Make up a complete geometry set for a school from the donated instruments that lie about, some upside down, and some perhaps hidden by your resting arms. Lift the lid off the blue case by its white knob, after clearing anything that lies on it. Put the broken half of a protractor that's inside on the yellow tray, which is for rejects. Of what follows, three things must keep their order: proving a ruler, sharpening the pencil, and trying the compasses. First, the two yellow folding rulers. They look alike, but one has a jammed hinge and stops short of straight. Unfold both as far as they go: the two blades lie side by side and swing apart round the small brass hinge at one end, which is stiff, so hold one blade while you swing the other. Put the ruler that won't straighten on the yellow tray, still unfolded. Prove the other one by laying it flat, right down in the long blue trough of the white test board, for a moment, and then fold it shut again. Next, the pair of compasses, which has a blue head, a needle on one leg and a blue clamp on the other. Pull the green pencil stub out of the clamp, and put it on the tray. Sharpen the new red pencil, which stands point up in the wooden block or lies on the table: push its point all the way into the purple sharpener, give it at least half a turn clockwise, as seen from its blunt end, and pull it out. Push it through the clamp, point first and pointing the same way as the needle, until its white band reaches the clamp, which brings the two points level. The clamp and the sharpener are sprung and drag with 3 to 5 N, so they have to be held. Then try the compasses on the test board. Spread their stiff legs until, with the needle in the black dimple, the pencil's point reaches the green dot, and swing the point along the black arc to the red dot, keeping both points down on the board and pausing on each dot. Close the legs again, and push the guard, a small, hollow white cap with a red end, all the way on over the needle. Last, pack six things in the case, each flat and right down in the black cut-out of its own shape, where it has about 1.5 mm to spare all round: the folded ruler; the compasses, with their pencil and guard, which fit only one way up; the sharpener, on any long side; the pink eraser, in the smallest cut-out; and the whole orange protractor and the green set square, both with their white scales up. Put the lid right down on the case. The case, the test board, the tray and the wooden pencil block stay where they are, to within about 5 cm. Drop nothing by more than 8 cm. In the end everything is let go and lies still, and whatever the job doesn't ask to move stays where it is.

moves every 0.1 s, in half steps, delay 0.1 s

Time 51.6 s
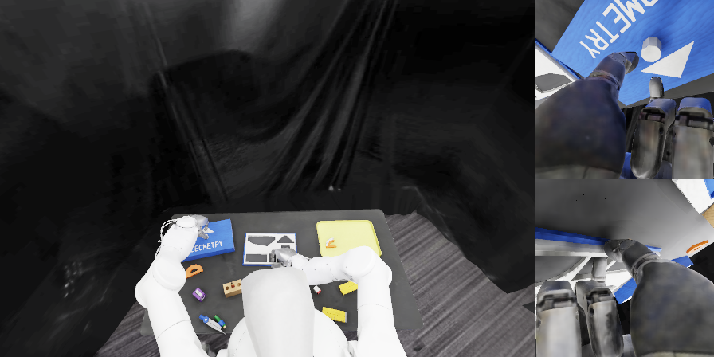C548 R497805388454589504491500400007e575709340 L415785420500600500480500598027e415696327

hold
hold
R502500500500502500515
R500500500500502500515
R500500502500500500508
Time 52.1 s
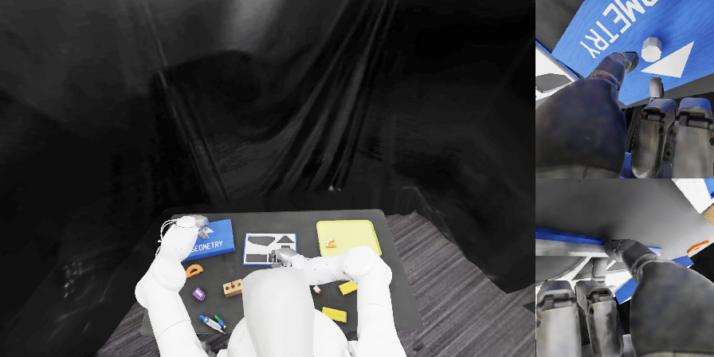C548 R497805388454589505491500400011e575709340 L415785420500600500480500598027e415696327

hold
hold
hold
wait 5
R500486498500500500532
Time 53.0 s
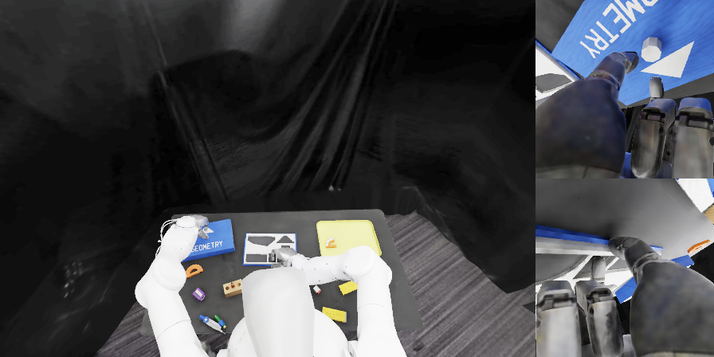C548 R498805388454589505491501400016e575708340 L415785420500600500480500598027e415696327

R500472498500500500532
R523458492500502498514
R542448480
R575462467500502496500
